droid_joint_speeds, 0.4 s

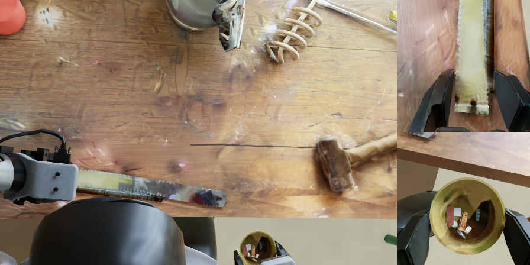R joints 65 -33 7 -10 16 -30 14, -1 -219 4, 68 17 -71, 23 -97 -1, 60. L joints -34 86 -67 -42 -24 21 -27, 111 92 12, -6 -57 -82, -100 9 1, 39. Camera 147 7 853, 5 -14 -99, 3 -99 15

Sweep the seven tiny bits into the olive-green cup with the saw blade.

[0.25, -0.10, -0.09, -0.25, 0.07, 0.00, -0.01, 0.44, -0.01, 0.00, 0.01, 0.03, -0.01, -0.03, -0.03, 0.56]
